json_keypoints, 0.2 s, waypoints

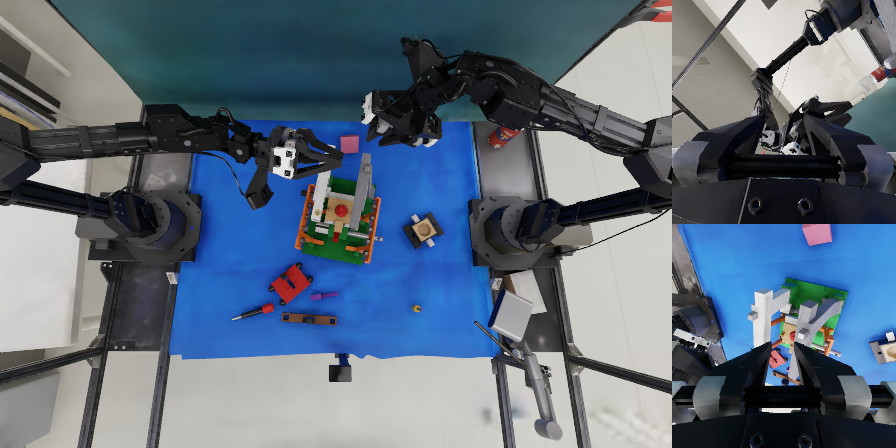R 135 -73 284, 1 43 -90, -6 -90 -43, 25. L 64 9 339, -19 -98 -6, 65 -8 -76, 44. Camera -147 15 801, 21 -2 -98, 2 -100 2
{"right": {"points": [134.4, -125.3, 392.1, 136.7, -53.1, 293.6, 134.2, -93.2, 274.3]}, "left": {"points": [87.1, 126.4, 345.9, 84.5, 6.3, 314.4, 43.2, 11.4, 362.7]}}

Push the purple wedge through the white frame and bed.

{"right": {"points": [134.5, -125.2, 392.0, 136.7, -52.9, 293.7, 134.2, -93.3, 274.1]}, "left": {"points": [31.2, 111.7, 323.9, 39.8, -2.0, 274.6, -6.4, -6.5, 319.2]}}
